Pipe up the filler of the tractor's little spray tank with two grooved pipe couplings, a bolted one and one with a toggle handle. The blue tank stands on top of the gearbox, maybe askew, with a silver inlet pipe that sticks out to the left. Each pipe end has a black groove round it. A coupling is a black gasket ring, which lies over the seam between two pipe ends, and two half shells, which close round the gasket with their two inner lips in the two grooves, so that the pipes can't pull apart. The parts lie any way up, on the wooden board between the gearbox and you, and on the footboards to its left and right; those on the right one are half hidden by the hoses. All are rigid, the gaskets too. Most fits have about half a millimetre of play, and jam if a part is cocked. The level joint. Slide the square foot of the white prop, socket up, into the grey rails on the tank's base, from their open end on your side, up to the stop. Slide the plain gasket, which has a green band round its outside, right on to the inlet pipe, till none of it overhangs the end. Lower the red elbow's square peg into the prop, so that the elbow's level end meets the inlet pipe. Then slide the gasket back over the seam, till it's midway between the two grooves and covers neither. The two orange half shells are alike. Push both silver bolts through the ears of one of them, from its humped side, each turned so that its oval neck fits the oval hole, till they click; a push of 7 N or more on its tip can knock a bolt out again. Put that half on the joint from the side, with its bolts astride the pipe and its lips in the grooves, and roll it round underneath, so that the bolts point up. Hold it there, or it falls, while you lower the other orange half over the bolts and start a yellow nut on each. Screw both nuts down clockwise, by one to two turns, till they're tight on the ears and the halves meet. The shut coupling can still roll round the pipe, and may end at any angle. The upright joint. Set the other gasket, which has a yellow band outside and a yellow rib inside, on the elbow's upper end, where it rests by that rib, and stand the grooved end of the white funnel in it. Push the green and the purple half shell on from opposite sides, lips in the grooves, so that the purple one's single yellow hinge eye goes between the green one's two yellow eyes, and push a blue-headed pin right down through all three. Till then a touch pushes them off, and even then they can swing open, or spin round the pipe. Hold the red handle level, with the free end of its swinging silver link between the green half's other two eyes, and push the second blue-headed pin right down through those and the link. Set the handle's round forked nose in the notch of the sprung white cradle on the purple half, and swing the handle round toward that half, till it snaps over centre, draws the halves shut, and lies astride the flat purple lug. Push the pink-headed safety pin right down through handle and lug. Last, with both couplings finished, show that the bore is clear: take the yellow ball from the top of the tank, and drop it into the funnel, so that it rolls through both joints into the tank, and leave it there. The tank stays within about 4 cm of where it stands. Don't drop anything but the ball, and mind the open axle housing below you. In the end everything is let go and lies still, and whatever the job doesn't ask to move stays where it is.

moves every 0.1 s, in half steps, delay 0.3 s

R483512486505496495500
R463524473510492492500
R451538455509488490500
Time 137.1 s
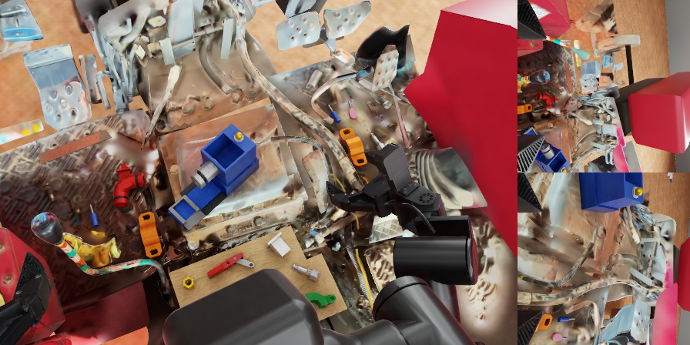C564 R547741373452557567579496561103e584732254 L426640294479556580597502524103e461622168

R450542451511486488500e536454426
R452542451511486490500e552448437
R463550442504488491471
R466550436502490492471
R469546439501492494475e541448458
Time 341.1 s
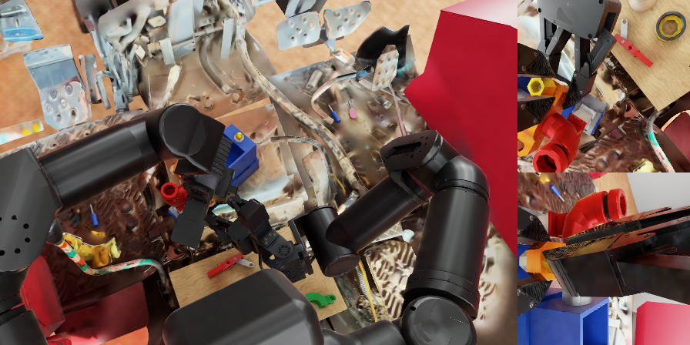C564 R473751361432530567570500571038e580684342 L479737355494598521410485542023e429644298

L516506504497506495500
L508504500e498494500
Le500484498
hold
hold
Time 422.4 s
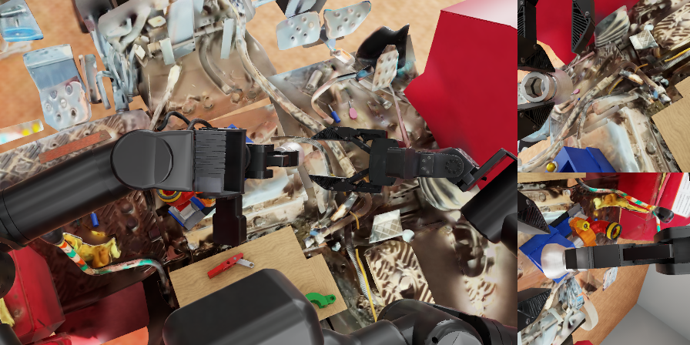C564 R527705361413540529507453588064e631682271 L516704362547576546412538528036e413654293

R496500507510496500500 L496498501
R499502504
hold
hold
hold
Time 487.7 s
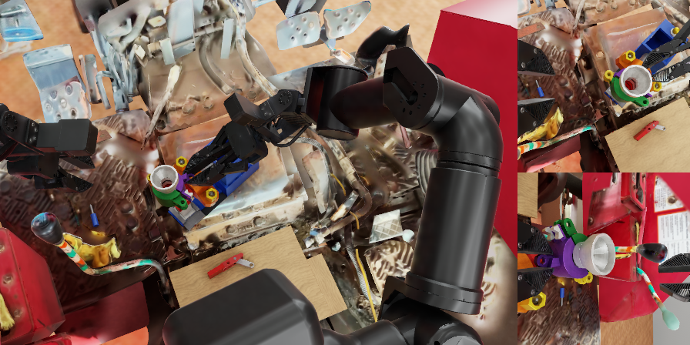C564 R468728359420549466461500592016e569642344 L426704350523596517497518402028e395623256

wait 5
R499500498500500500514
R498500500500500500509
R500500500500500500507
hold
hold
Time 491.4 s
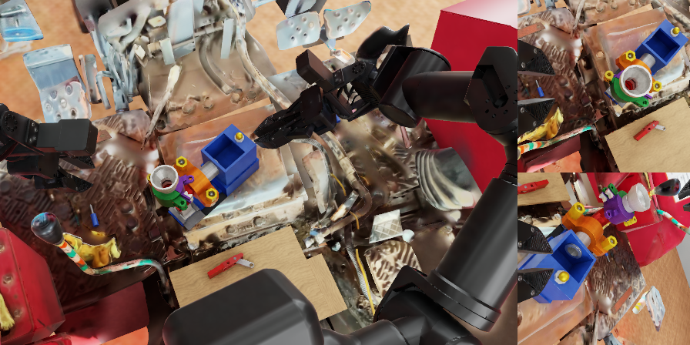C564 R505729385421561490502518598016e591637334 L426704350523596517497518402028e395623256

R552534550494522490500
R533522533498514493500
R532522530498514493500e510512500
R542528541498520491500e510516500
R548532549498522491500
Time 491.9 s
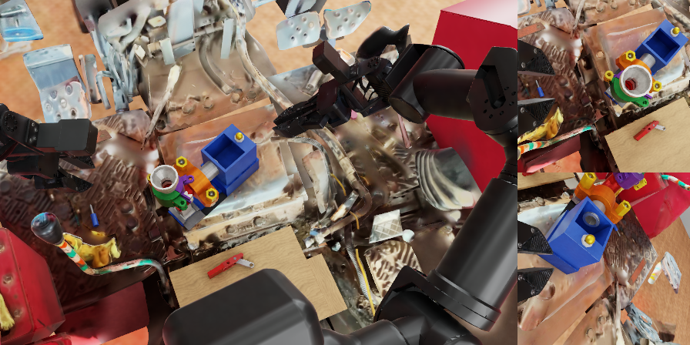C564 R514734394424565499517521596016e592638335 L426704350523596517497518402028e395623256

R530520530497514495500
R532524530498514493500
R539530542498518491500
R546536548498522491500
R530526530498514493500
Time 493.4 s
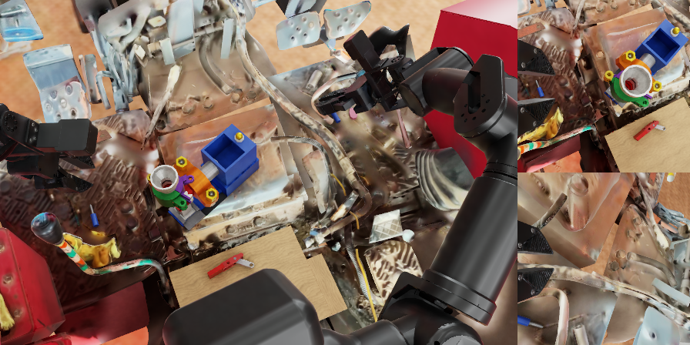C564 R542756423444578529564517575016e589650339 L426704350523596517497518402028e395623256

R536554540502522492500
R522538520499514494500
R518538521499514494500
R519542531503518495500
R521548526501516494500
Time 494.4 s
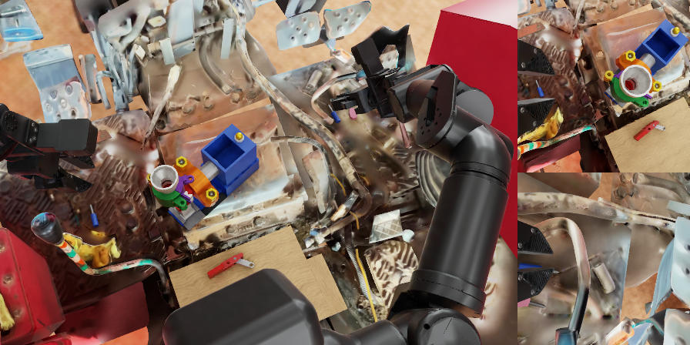C564 R554774437462581544583509555016e582664344 L426704350523596517497518402028e395623256

R502516507500504498500e500518500
R502514507500504498500
R501512506502506500500
R503514505
R501514504500504498500
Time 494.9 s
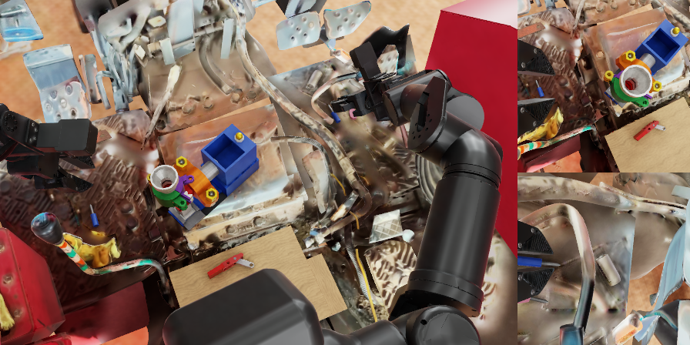C564 R555778439465581546586508551016e580668344 L426704350523596517497518402028e395623256

R501510504
R498504501
hold
hold
hold
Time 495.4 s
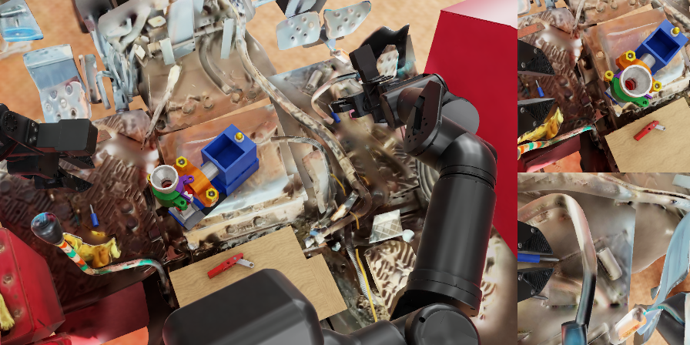C564 R555781440468581548588506548016e579671344 L426704350523596517497518402028e395623256

R492508506
R487516513
R485524513
R489524510
R494522507
R497518505
R497514505
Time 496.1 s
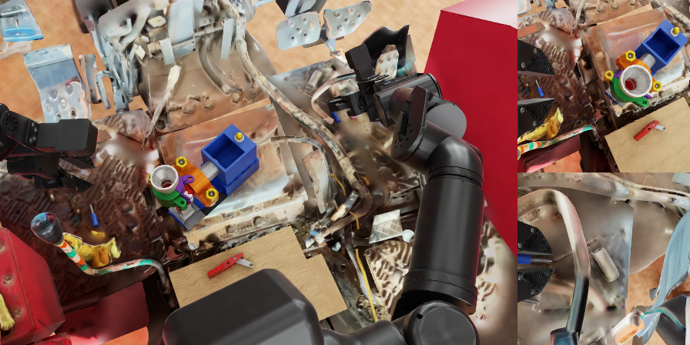C564 R553784443468581548588506548016e575676345 L426704350523596517497518402028e395623256

R495514503
R495512503
R495512503
R497510505
R498506501500502500485
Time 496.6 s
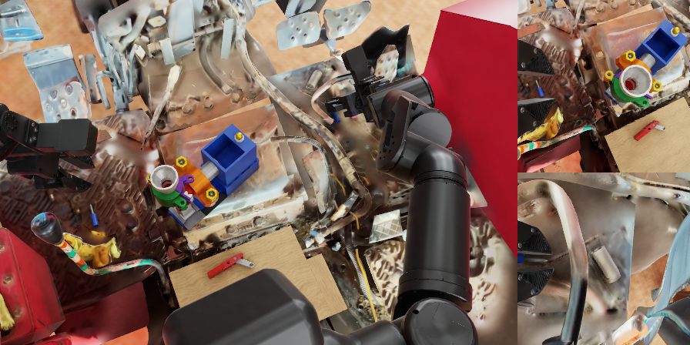C564 R552787444468581548588506548016e571682344 L426704350523596517497518402028e395623256

R500504498500502500485
R498500500500500502491
hold
hold
hold
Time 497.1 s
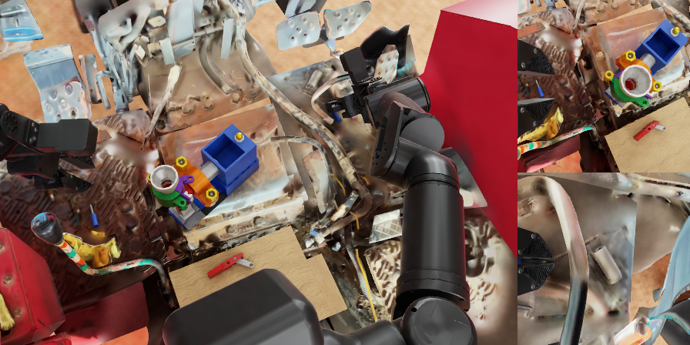C564 R552788445468581548588507547005e570685344 L426704350523596517497518402028e395623256

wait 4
R503484495 L523496514504500499500
R507468489 L547492528511500497500
R513452489499504504496 L565492530514502495500
R513448489500506510496 L568496527514502495500
R516450485499506512496 L570496527514502495500
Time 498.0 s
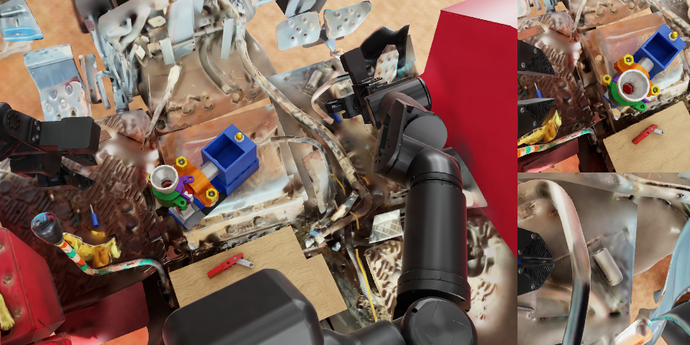C564 R552786443468582548588507547005e572681344 L430703353524595521498523403028e396623257

R513470491499504506496 L542498514509502498500
R505468487497506512496 L545500511511502497500
R502460474496510517496 L559500518518500494500
R507450473497514522496 L570500515520502493500e513488505
R493442469496514524496 L568504510522502493500e508490500
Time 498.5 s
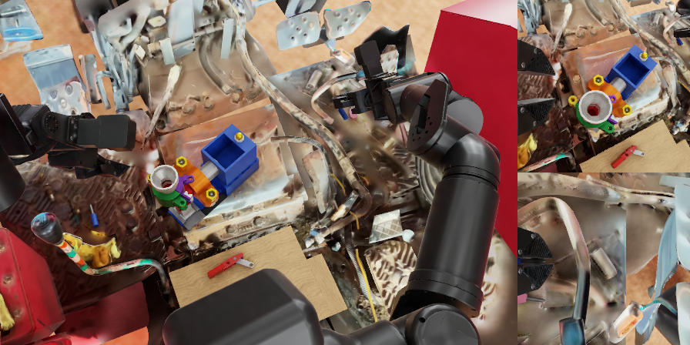C564 R554777439463580548589515543005e583668343 L444702359527590533499534406028e399621260

R486438464494514525496 L560506506526502494500
R483446469495510521496 L549506502522502493500
R481448469495510519496 L542508496520500493500
R476446461495514521496e565490454 L540508497524500494500
R475448465495512521496e560498455 L539510493520500493500
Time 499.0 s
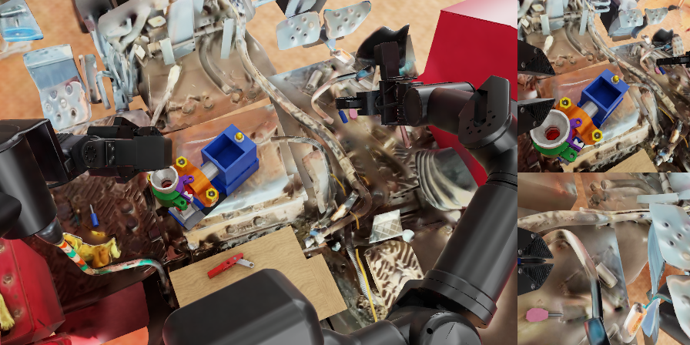C564 R553764431453574549588535532005e597660336 L460702363533579551501554416028e399621260

R469446466496512524496 L535512492520500493500
R466446463494512523496 L535512492522500493500
R468452463495510521496 L533514490520500495500e498508508
R467450465495512521496 L536514488522500493500e503508515
R464450460494512523496 L540516487524500494500
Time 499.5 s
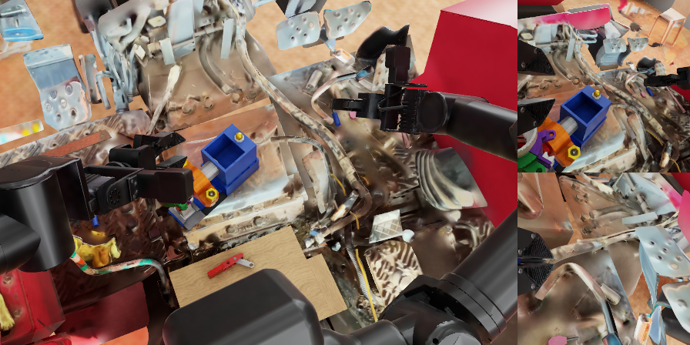C564 R546753421446568550583552519005e611659326 L469703363537564568505571430028e397623261

R464454462495510521496 L537520484518500494500
R464456462495510521496 L545520484518500494500
R460452460494512523496 L555516485524500495500
R464458460492512523496 L557522479520500495500
R462458460493510521496 L563522476518500494500
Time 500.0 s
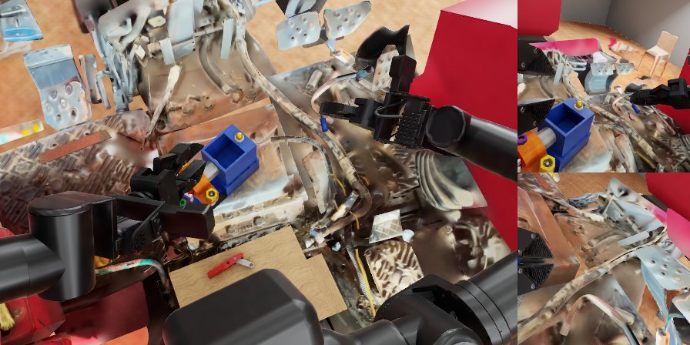C564 R538742411440560552574567508005e620664314 L478704362538544581511585448028e399627267

R463458458495510521496 L571522478520500495500
R461458458494510523496 L576522475518502494500
R461462456492510523496 L565524477514502495500
R458460453492510523496 L558520481511502497500
R460464453493510521496 L549516485509500498500
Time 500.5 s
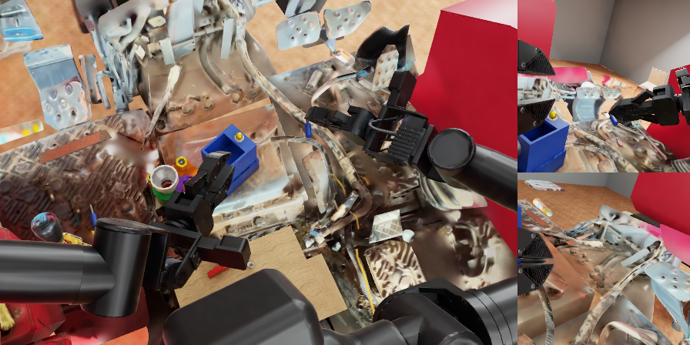C564 R529733400434552555559580496005e626672304 L492706359538524589516593468028e406635281

R460464451493510521496 L529510491
R459466449493510521496 L514506495
R461468449493508521496
R464470452493508521496 Le486520499
R471472460493508519496 Le484522498
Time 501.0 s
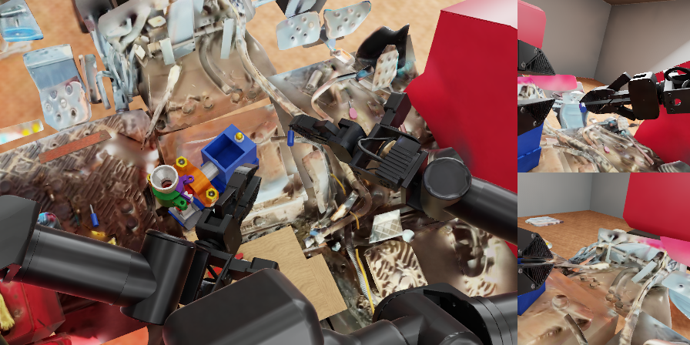C564 R519723389431542559542590485005e628678296 L501709356539518590517595474028e414642291

R472476462494506515496
R478480472497504512496
R483484477498502510496e498518489
R488488483496504509496e499520487
R491488487498504508496 Le486520497
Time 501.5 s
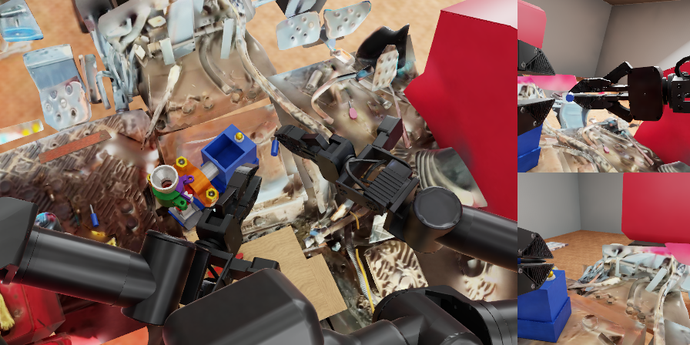C564 R512717380429535561527594478005e628682292 L502709356539517591518595474028e413644291

R491490487499502506496 Le486520497
R494490490499502506496
R494490490499502506496
R494490490499502506496
R492490490499502506496
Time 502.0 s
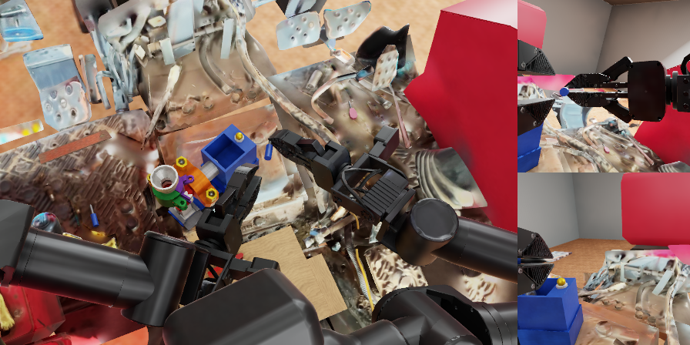C564 R510714377429532562521595476005e628685290 L502709356539518591518595474028e411646291

R496494493 Le490514498
R497498495 Le490512498
hold
hold
hold
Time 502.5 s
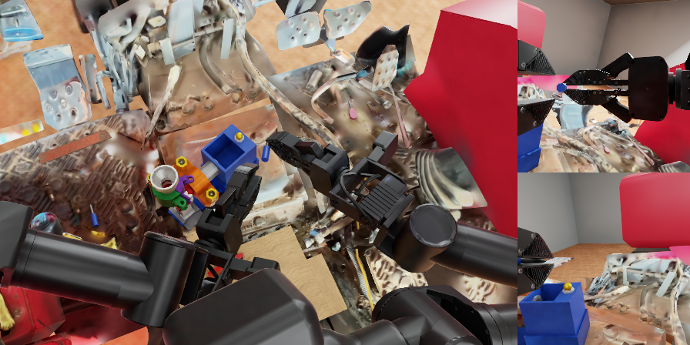C564 R509713375428530563518595475005e628686289 L502709356539517591517595474028e411648291

hold
L506502510
L511504521500498500500
L514506526
L513506524
L508504516
L507502514e497520503
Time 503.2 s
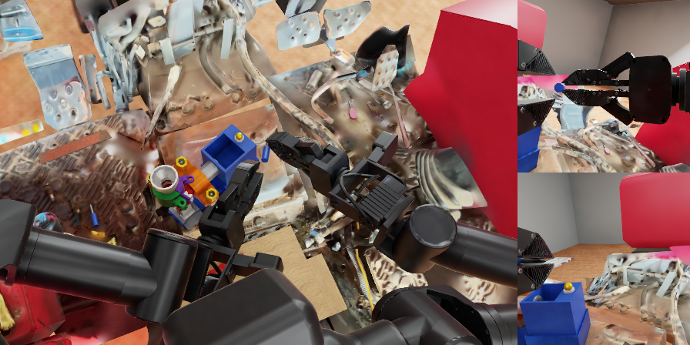C564 R509713375428530563518595475005e628686289 L503710359538518591518595474028e412649292

L507502514e497522503
L504504515
L504504515
L505502512
L506502510
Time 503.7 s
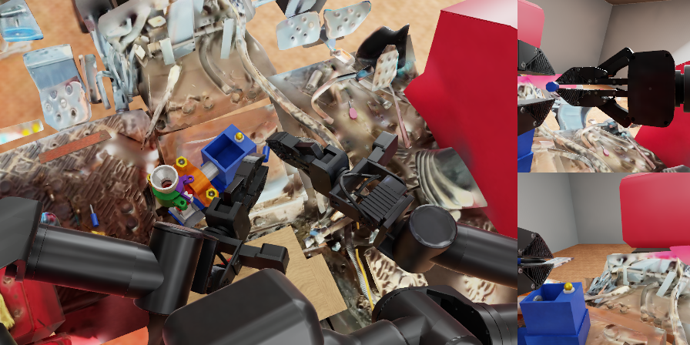C564 R509713375428530563518595475005e628686289 L505711363538518591518595474028e413652293

L504500507500500500472e498514501
L503500503500500500472e496514499
L500500500500500498481
L500500500500500498488
L500500500500500500488
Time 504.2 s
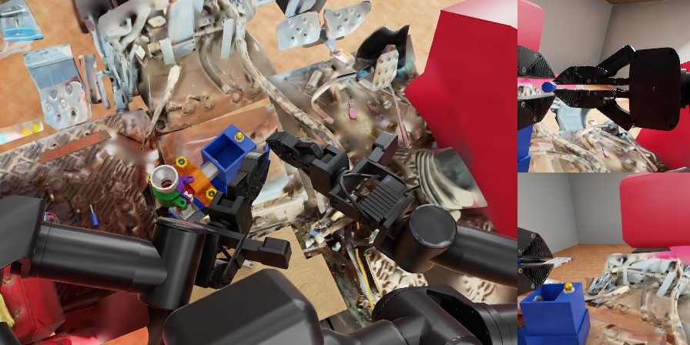C564 R509713375428530563518595475005e628686289 L506711365538518591518595474012e414653294

L500502500500500500488
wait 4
R500500500500500500514
R500500500500500500513
R500500500500500500511
hold
hold
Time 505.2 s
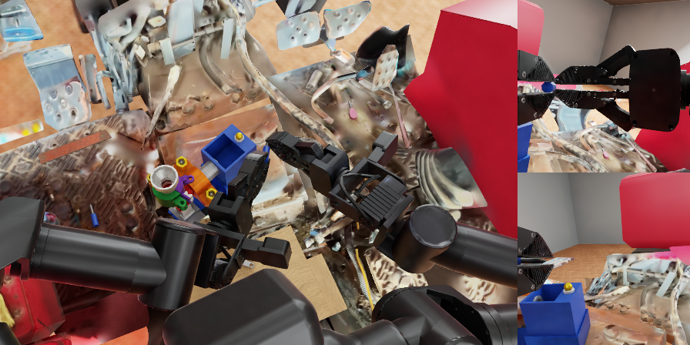C564 R509713375428530563518595475013e628686289 L506711365538517591518595474012e413654293

hold
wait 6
R508496494
R518494486
R528492478
R535490474
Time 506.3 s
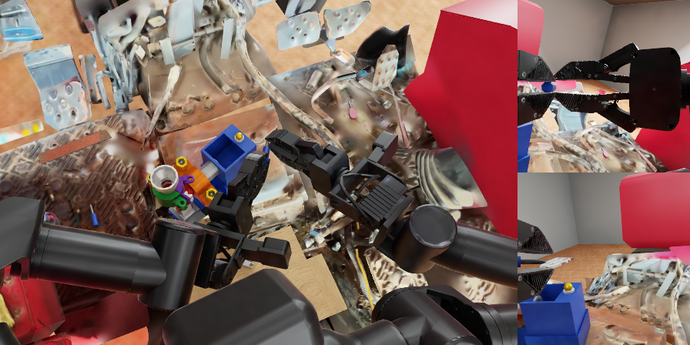C564 R509712374428530563518595475017e628686287 L506711365538517591518595474012e413654293

R530492478503496488500 L482506514495506505490
R522496487508492477500 L464512528491514510490e459468465
R516492492511486472500 L440500535488518516490e447442446
R514492491513484470500e501494494 L433494529483522519490
R521490497514484468500e501496496 L435472521485522521490
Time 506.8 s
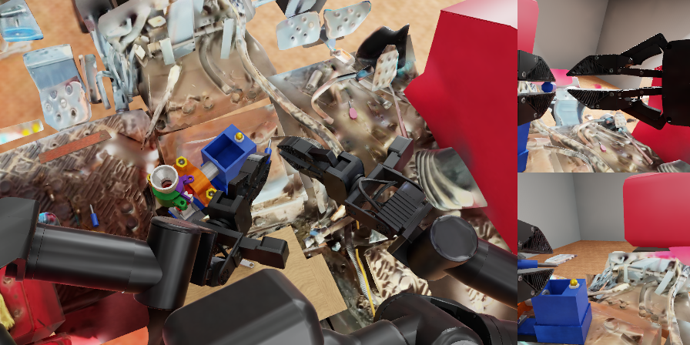C564 R516710369429534561526594478017e629688276 L505713366544522587513594470012e410650290

R521488497514484468500 L439462512485522521490
R523482497515482471500 L448454502485522521490
R522486495513480470500 L446452501485520521490
R526486496513480470500 L450454502483518521490
R524482494513480470500 L447458506481516520490
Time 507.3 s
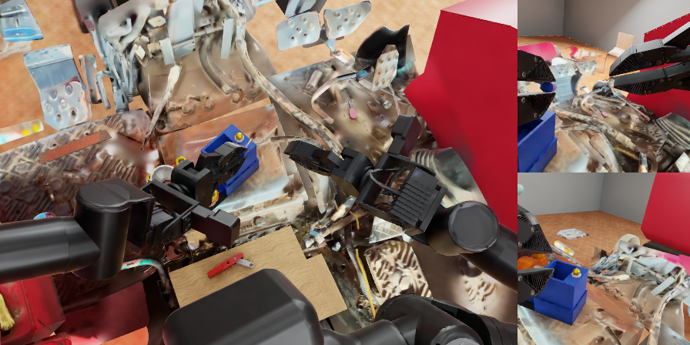C564 R519708365430547553553585496017e630685275 L493710367556546568487587452012e401636277

R526482494513478470500 L446464510478516522490
R524482495513476472500 L443470513478514522490e520474503
R525482498512478474500 L445480515478512522490
R524480495512476474500 L444490517476512523490
R522480495512474474500 L444498517474512523490
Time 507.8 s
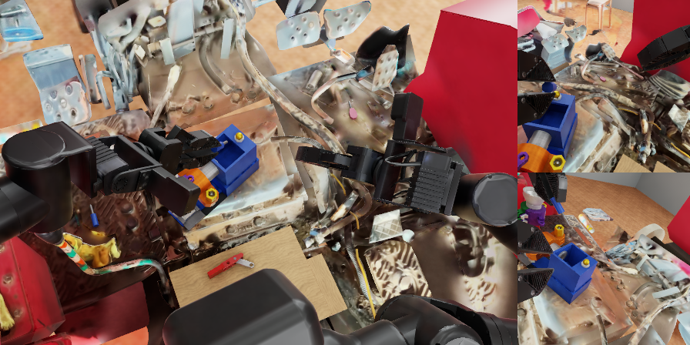C564 R524705362434560545572567518017e631680280 L480703366556570545462570439013e401629272

R521480497512474474500 L447504516474512523490
R522482495510474476500 L448512512472510522490
R522482495510472478500 L451514509472510522490
R521482497510472478500 L452520501472510522490
R517482496509472480500 L458520496473508520490
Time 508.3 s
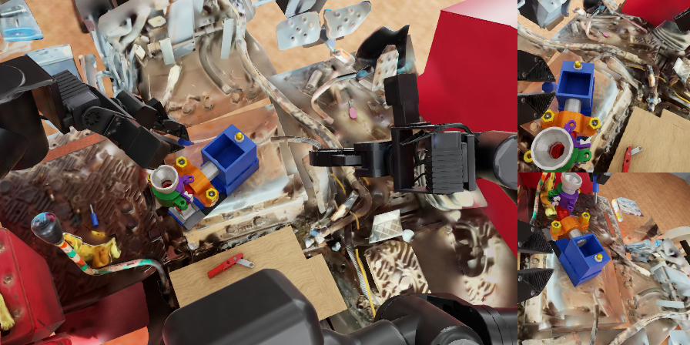C564 R530701358439571535578546542017e631674289 L465703368542589519442542431013e409629280

R510488500507484487500 L478514497483504510490
R506490501506490493500 L485514492486504507490
R506494499504490493500 L482512481483506510490
R506492501501490494500 L483512486486504509490
R504494501501492494500 L489510487488504507490
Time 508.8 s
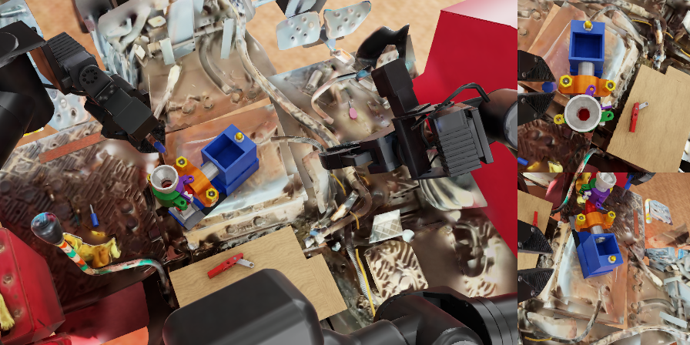C564 R534699356444578528574531560017e629668297 L455706366528596498432518429013e416636290

R501496502 L493508488490504506490
L498504489493502502490
L498502489493502502490e495514503
L495502488493502502490e495514503
L498504491494500501490
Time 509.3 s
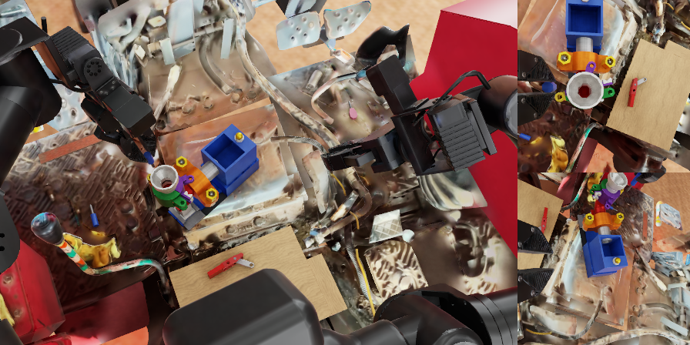C564 R534698356446580526572528564017e628666300 L451708362520597487429505430013e419640293

L494504490495500503490
L498504493
L499502496
hold
hold
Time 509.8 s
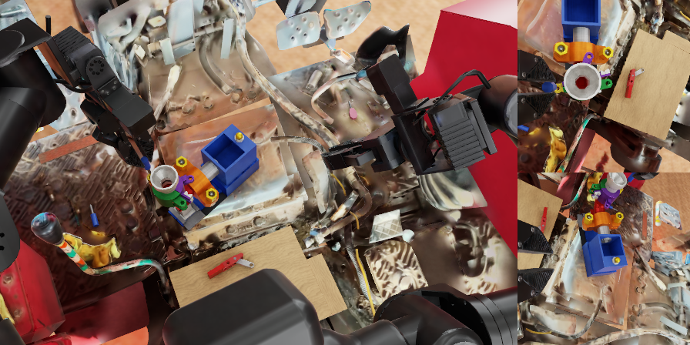C564 R534698356446580526572528564017e628666300 L450709360517597482428500431013e419642294

hold
L500502500
L500506500
L498510500
L499512498
L500510498
L500508498
L500508500
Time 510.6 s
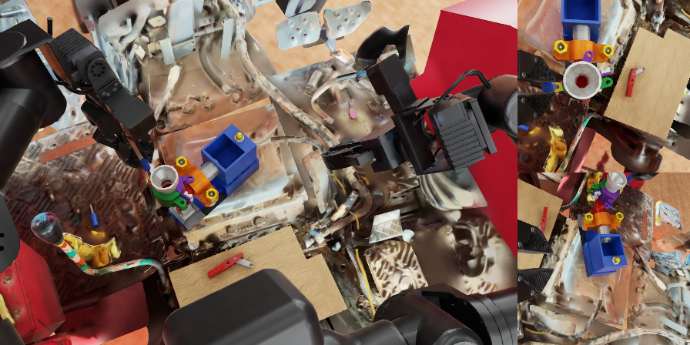C564 R534698356446580526572528564017e628666300 L449710360517597482428500431013e419642294

L500510500
L500510500
L500508500
L502508500
L502508499
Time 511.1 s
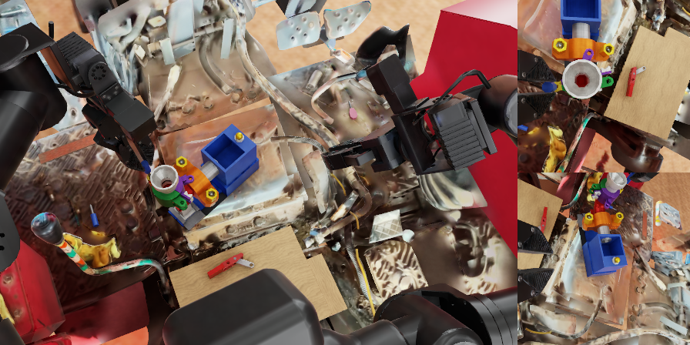C564 R534698356446580526572528564017e628666300 L449712360517597482428500431013e419643294

L500510498
L500512498e497514503
L500514500e497516503
L502512499
L500512500
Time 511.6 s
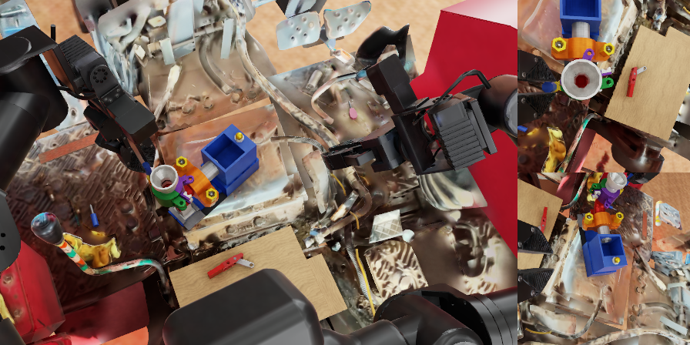C564 R534698356446580526572528564017e628666300 L449714360517597482428500431013e418643294

L500510500
L500512500
L500512500
L500514498
L500512498
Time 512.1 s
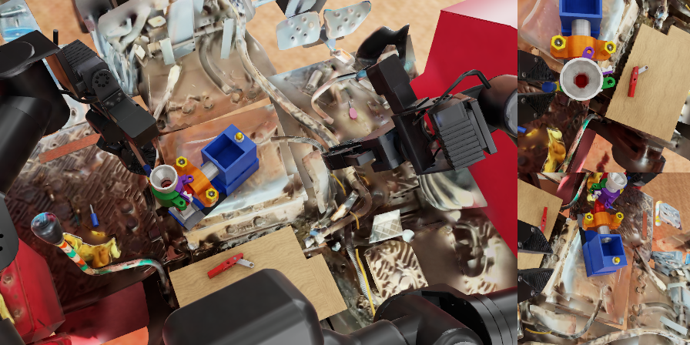C564 R534698356446580526572528564017e628666300 L449716360517597482428500431013e418645294

L500508498
L500504500
hold
hold
hold
